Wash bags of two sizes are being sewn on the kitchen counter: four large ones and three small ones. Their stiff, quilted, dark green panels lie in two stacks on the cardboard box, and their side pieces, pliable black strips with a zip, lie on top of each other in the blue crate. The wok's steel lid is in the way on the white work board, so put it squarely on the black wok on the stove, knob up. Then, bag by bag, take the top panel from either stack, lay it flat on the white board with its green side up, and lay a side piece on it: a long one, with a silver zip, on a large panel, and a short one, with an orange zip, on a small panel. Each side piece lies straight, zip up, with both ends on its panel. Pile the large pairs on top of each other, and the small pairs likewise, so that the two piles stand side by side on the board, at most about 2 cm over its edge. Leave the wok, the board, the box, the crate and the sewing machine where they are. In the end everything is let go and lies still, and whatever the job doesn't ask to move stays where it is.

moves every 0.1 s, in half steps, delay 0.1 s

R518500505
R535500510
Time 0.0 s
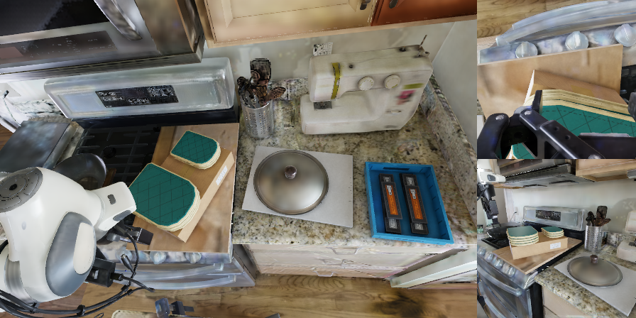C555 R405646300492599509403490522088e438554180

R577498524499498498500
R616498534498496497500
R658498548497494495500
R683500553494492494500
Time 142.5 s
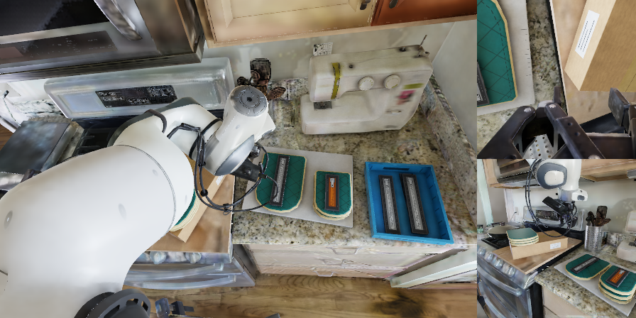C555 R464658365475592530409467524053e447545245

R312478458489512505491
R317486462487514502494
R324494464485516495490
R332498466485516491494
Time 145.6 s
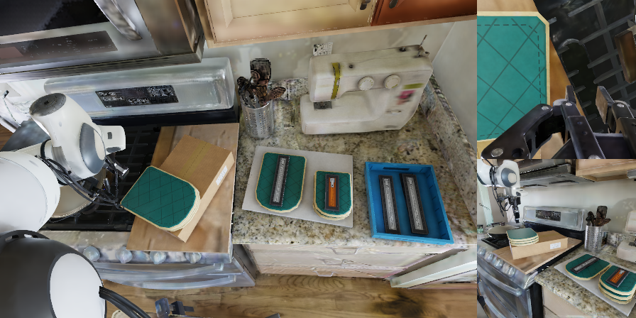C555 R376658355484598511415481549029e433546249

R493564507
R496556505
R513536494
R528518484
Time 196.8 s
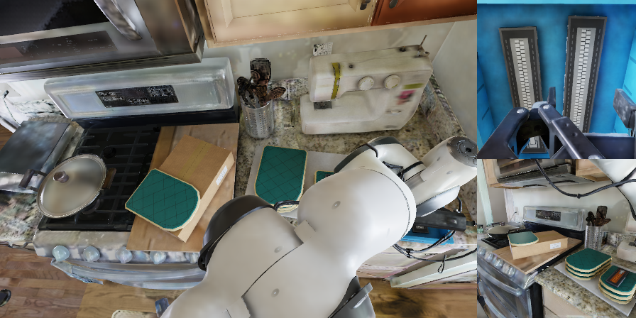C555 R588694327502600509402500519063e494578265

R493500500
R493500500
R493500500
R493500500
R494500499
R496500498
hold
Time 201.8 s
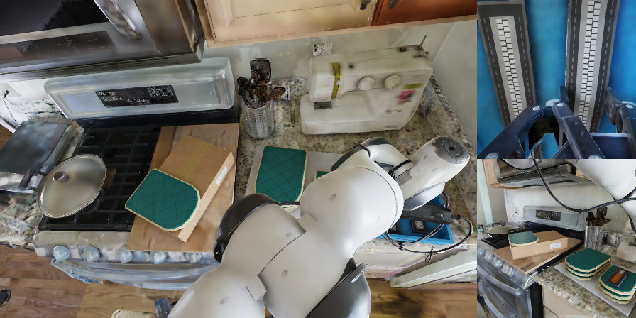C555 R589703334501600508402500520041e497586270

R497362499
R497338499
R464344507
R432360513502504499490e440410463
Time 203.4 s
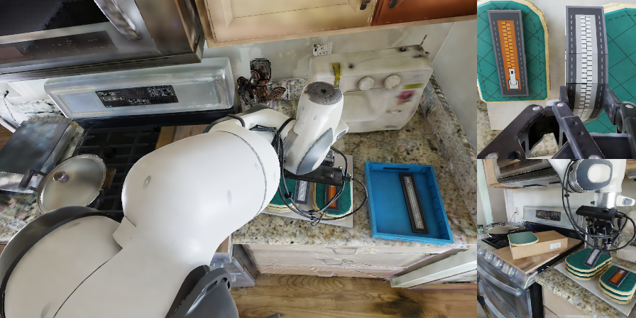C555 R518670350498600508403496524042e460551257

R408514524503504491490
R438514522503504491490
R472506516503504491490
R495500515505504492490
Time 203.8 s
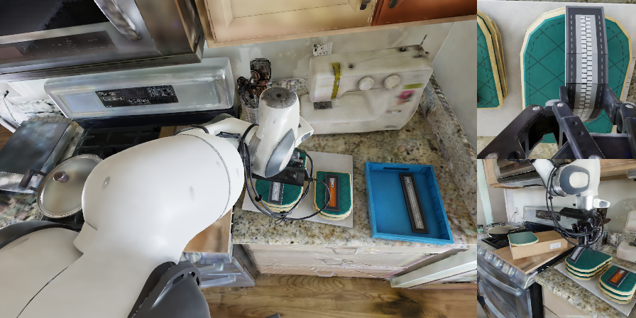C555 R501673352499600507403497525042e455549255

R507496514503504493490
R512494514503502493490
R513494516503502493490
R513494516503502493490
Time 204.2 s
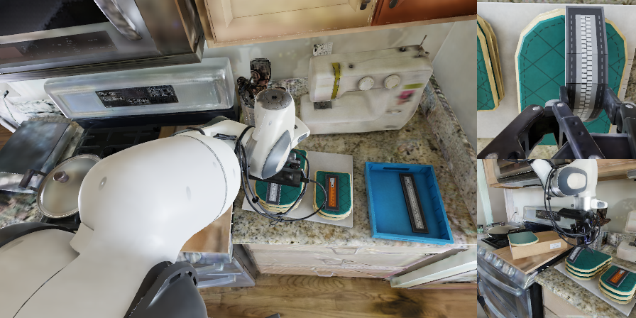C555 R500673352499600507403497525042e454549255

R510496515503502493490
R506496513
R505498508
R503500505
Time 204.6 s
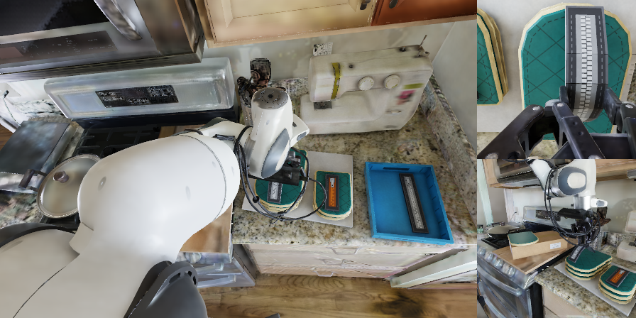C555 R501672354502600508403500526042e454549255

R504500502
R502500503
hold
hold
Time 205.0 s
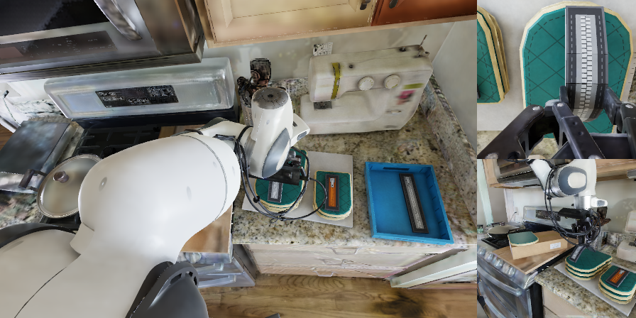C555 R501672354503600509403500526042e455549255

hold
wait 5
R504508514
R507512526
R513524546500502500490
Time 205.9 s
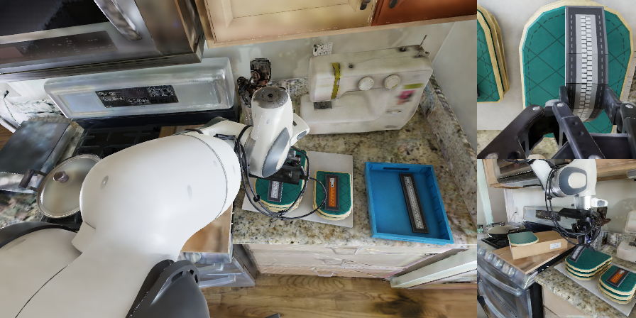C555 R501672355503600509403500526042e455550256

R519534562498504501490
R515552552
R510566537
R504574521
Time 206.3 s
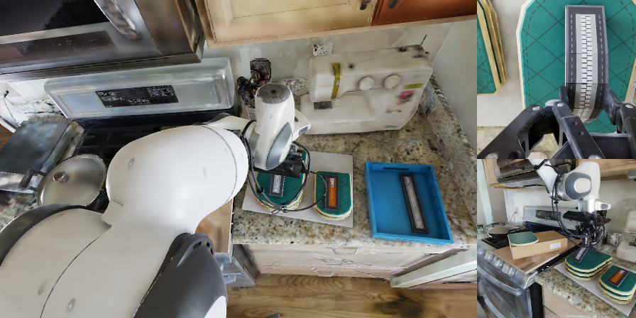C555 R504677361503600508404500527042e457553262

R502574513
R501560509
R501546509
R500524507
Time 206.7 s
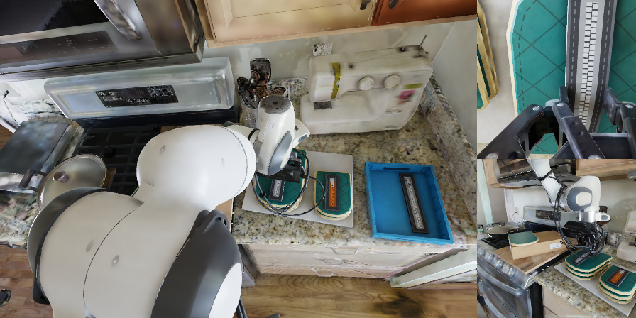C555 R504688362502600507404501527042e460558268

R500508507
R498498508
R498496508
R499496506
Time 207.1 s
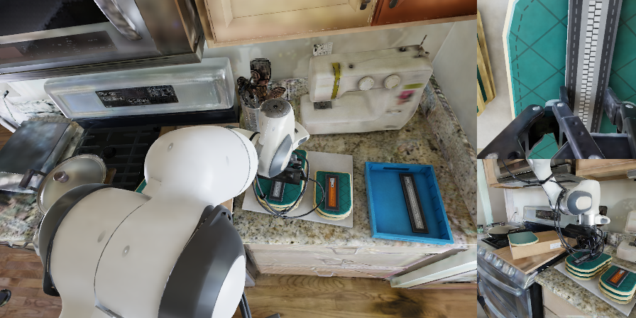C555 R504690362503600507404501527042e460559270

R498498504
R497498502503502501519
R496500501503502501519
R494500499501500502518
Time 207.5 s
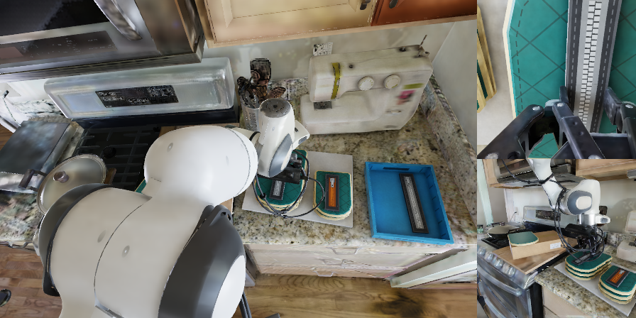C555 R504690363503600508404501527045e460559270

R495500496501500502511
R495502496
R497502495
R498500497
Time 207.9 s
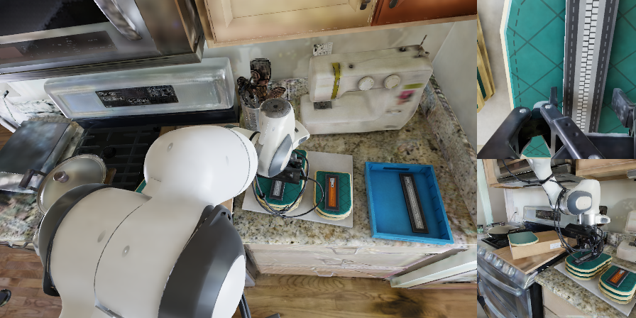C555 R504690363502600509404500528060e460559270

hold
hold
hold
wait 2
R501482497
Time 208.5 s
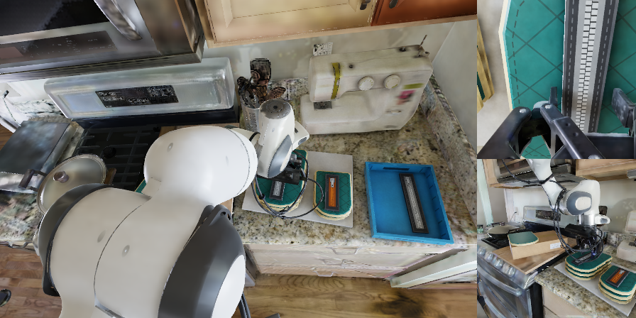C555 R504690363502600509404500528060e460559269

R501464497
R498428497
R491396494
R449384488497506507500
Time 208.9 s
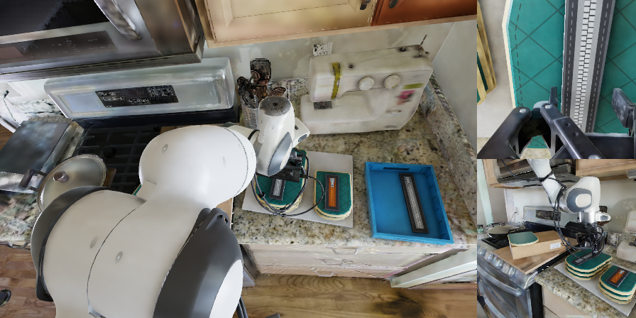C555 R504686364503599510404500527060e459557267

R411382484497510509500
R368404481497516514500
R339428476495518515500
R327452472495518515500
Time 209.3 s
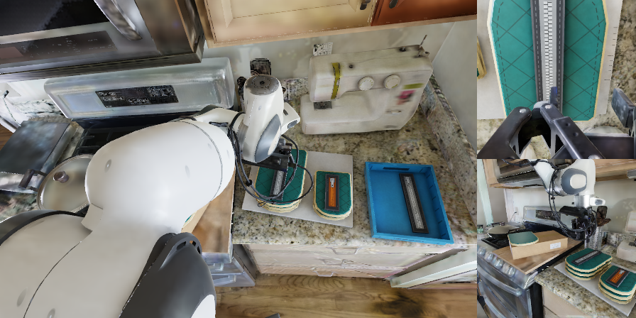C555 R492669365499599511405495530060e454551259

R327464469496518512500
R332474469495518510493
R334478469495518510493
R336482471495516508490
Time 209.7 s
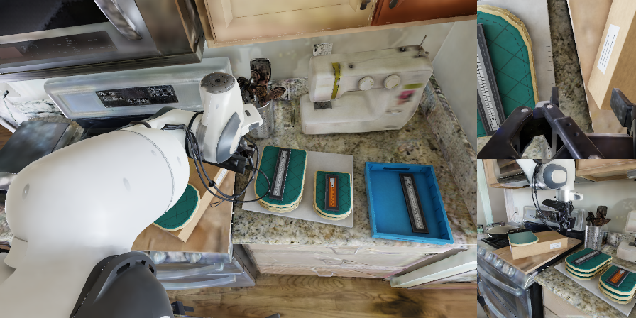C555 R465664363493599512407489535055e447547251

R335484474495516508494
R337488477497516507490
R337490480499514506494
R339492483499514506491
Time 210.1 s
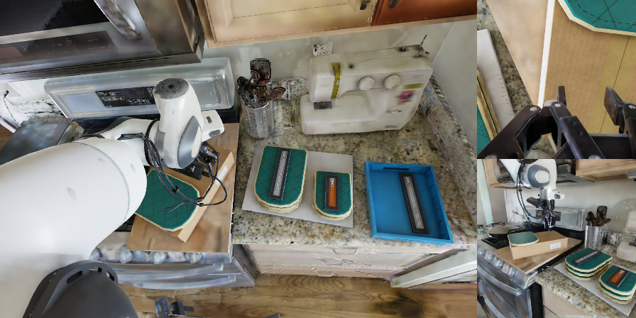C555 R438662361489599511409485539043e441545247

R338494486499514506495
R339494488499514506489
R339494491501514504494
R338498493501514504492
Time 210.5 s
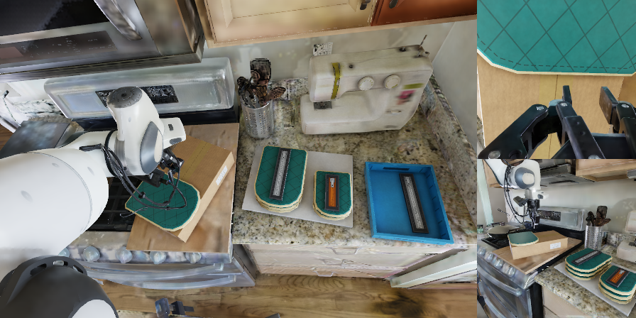C555 R412661358486598511411482542033e437545245

R338502496501514504500
R355508501498512504500
R370514509497512502500
R404514517498510501500
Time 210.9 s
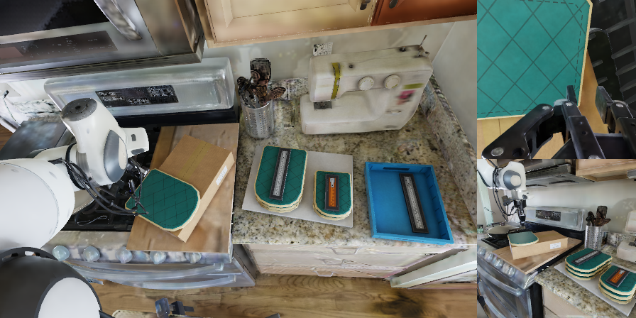C555 R387661354483598512413479545027e433545246

R432516523499510498500
R463512524499508498500
R483508525498506497500
R494506523499506496500
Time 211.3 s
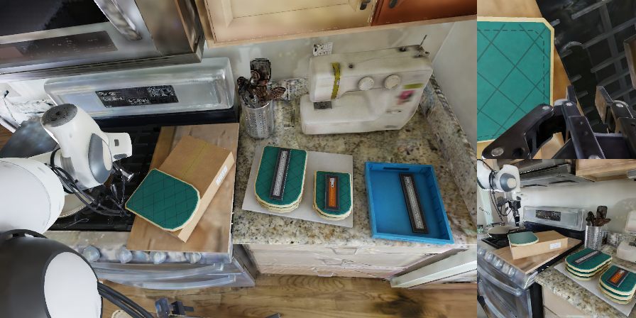C555 R376662354481597512415478547027e431546249

R499504520499504496500
R500504519499504496500
R499504517
R498504516
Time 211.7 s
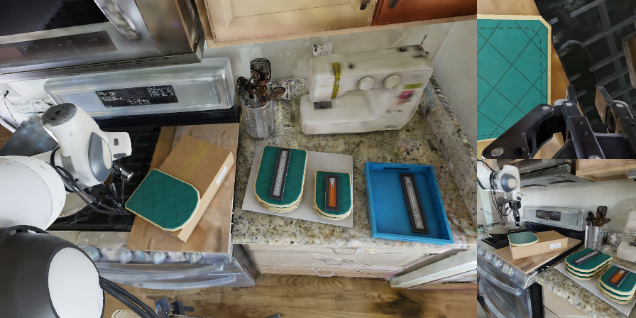C555 R376662355482598513415478548027e431547250

R499504510
R499502506
hold
R502498496
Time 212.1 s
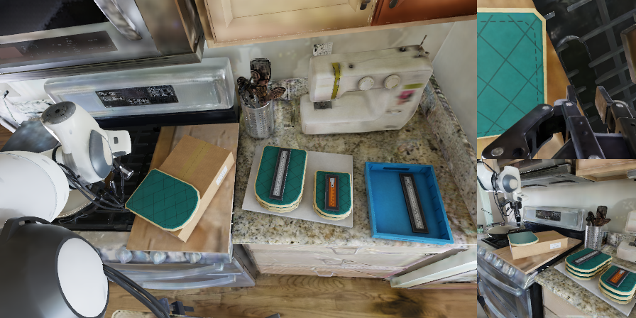C555 R376663357483598513415479549027e431548252

R503496493
R503496493
R503498493
R502498496
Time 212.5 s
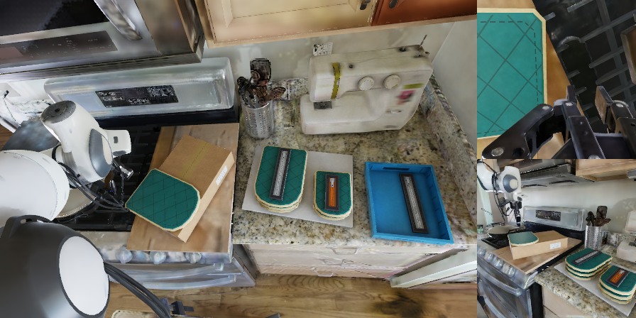C555 R375663357483598512415479549027e431548253

R502496496
R502496496
R503496498
R502512499
R500530500
R498550501
R497570502
R494570506
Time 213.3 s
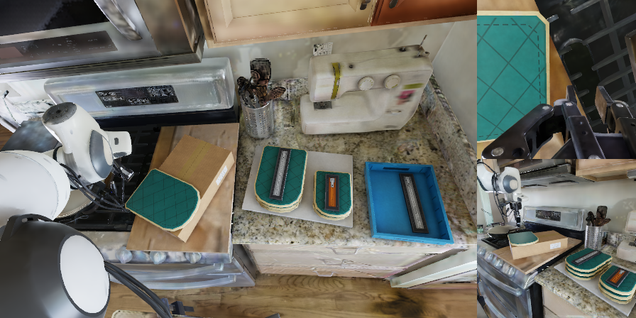C555 R376665356484598511415481549027e431548253

R493566507
R504546499
R516528492
R531516485
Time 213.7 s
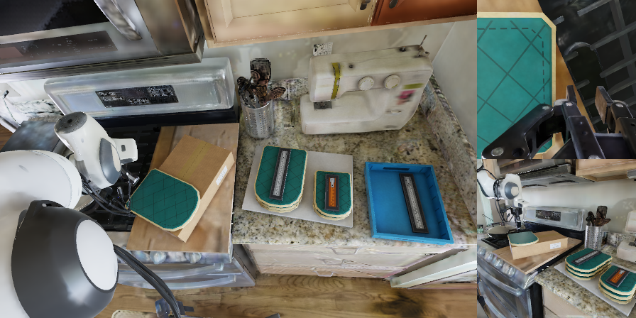C555 R376673356484598510415481549027e431550257

R543508479
R547502474
R547500469
R533482474
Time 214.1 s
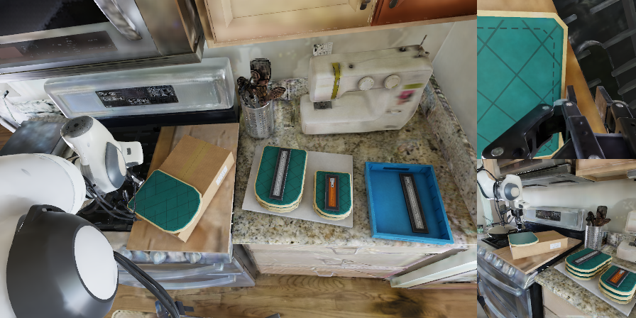C555 R381674354485598511415482550027e432549255

R520466482505498504500
R535448477504498514500
R556436468502496525500
R601448451501494538500
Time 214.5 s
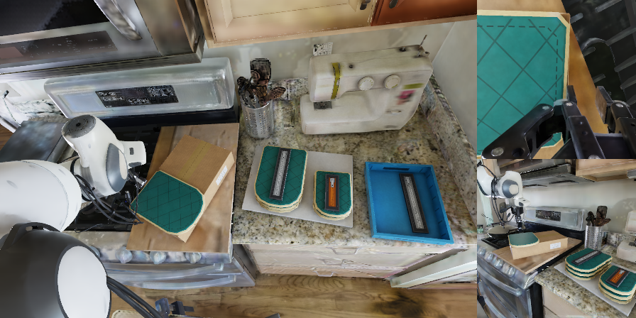C555 R385670352482598512416479550027e433547250

R595466455502494532500
R621482445503492538500
R637490435503492546500
R656490427503492556500
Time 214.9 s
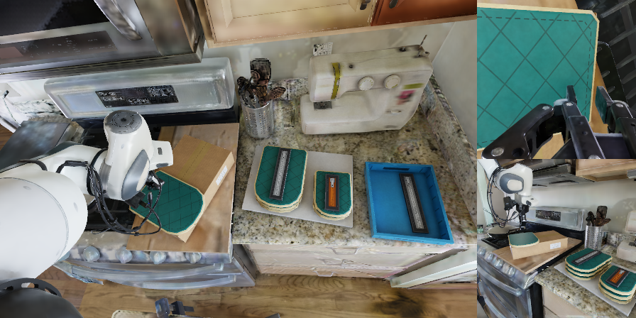C555 R399664346464593509420464549027e436543239

R673488428506492561500
R674484430507494562500
R650494433520500563500
R627506439531506566500
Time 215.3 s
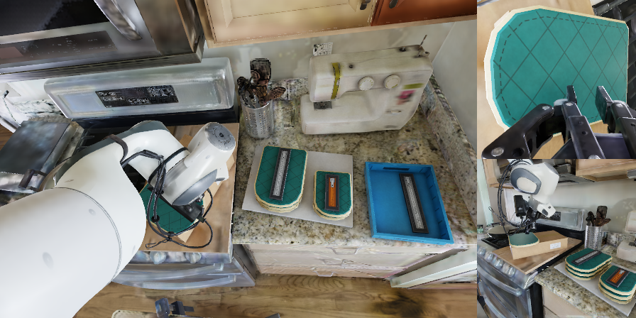C555 R425662334438578506432443547027e442542235

R588526448544512560507
R561540455550518555507
R540550459556524549509
R531554463558528546500
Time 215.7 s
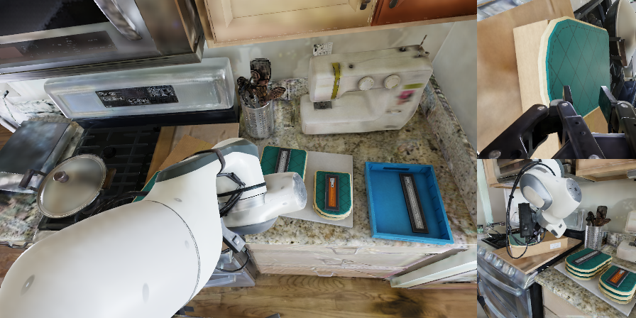C555 R438663325418553522457417536035e449543237

R527556468555528541506
R527556473552528535500
R518558491537524524500
R509562503526520514500
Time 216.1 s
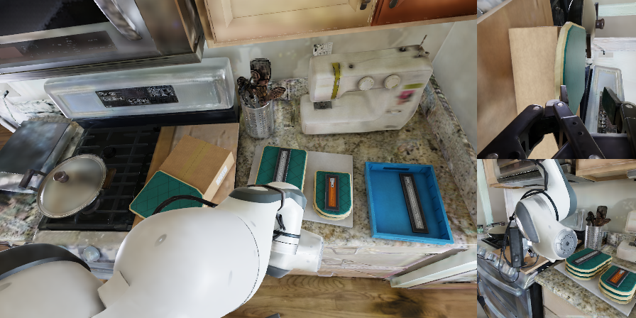C555 R440668318412525541480403516041e458547246

R505550511515514505500
R506534513510508501500
R509522513506506498500
R512516514505506497500
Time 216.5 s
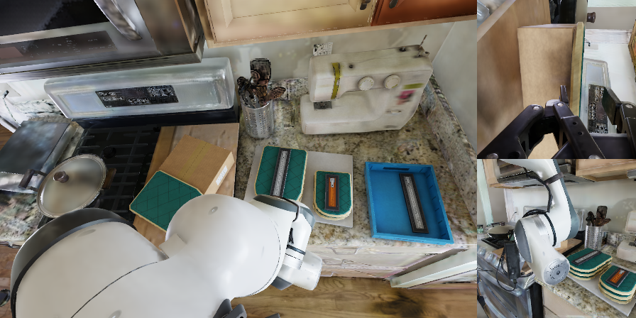C555 R440673317413516546487401510041e463551254

R513516513502506496500
R512518511502508496500
R510518508502506496500
R507518503
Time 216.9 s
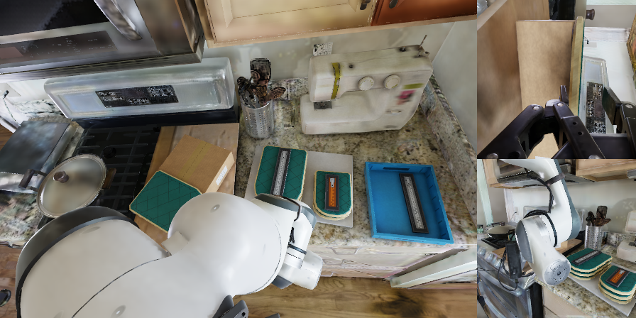C555 R440673319413516548487401509041e464552255

R506516501
R504510499
R504504499
hold
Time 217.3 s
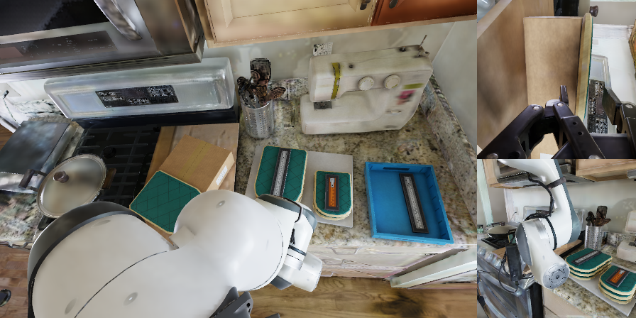C555 R441675319414516549486401508041e464552257

hold
hold
R497498499
R497498499
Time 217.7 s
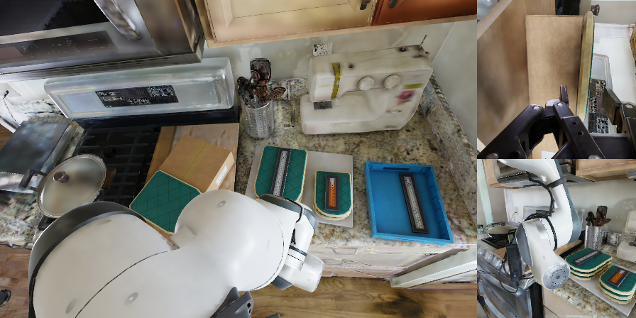C555 R442675319414517549486401508041e464553257

R497498499
R497496499
hold
hold
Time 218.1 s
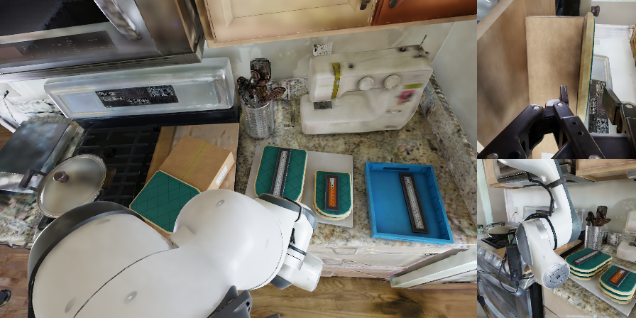C555 R441675319414517549485401508041e464552257

hold
R488498503
R475498509498502501500
R461498513498504501500
R449498517498506501500
R446498516
R447498513497506499500
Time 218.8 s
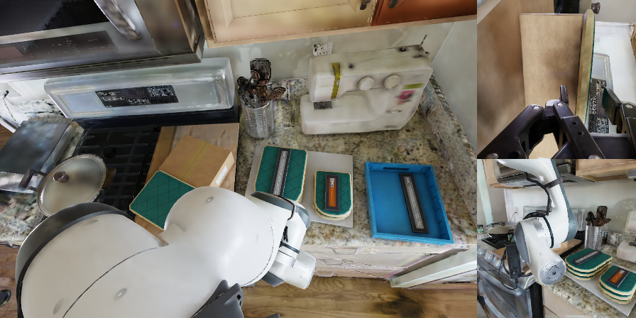C555 R437675322415517550486401509041e462552257

R462480508499504498489
R478460503500502500489
R487446499500502500482
R494438499498502501490
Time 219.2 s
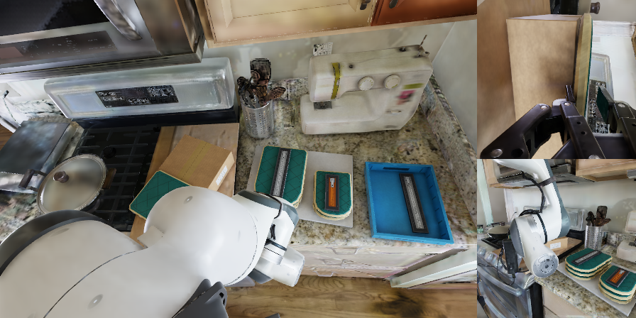C555 R432673324416517551485401508030e459550255

R492452495497502502471
R493468493497502502479
R493484490496500501481
R493494490496500501485
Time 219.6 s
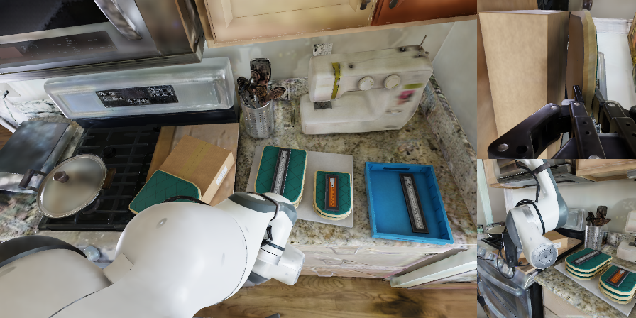C555 R432667324416517552485401508015e456547248

R492496491497498502485
R493496493497498502485
R494496494
R495496496
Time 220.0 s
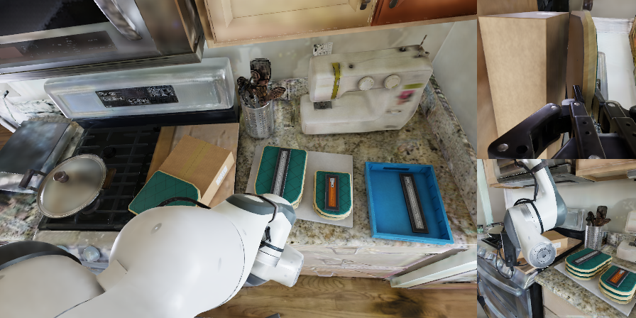C555 R432667324417518552485402509015e455546247

R499496496
R502498496
R507484496502500503490
R511470495503500505490
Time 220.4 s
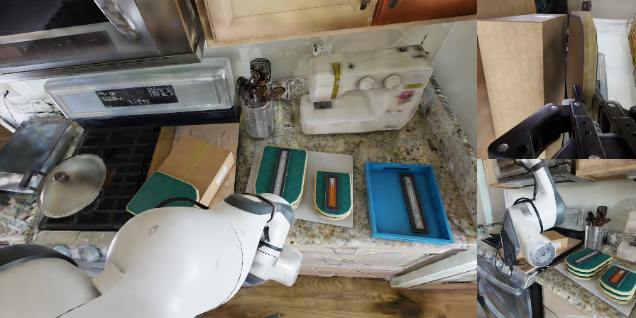C555 R431666324416517552485402509015e455546246

R542460502507510510490
R572452508509518513490
R601460515509536513490
R620470520508552512490
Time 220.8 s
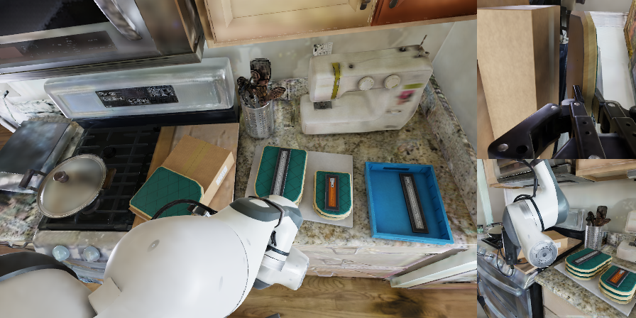C555 R437662324419515556488401509015e456545243

R619478525507564510490
R611480528506570506490
R602486529504570502490
R598488527503572498490
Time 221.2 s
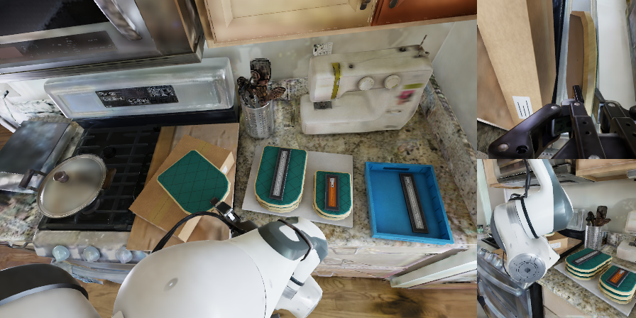C555 R455660328438511578495401510015e456545239

R599490524502572496490
R599492519502572496490
R597498520501570494490
R594502523498568494490
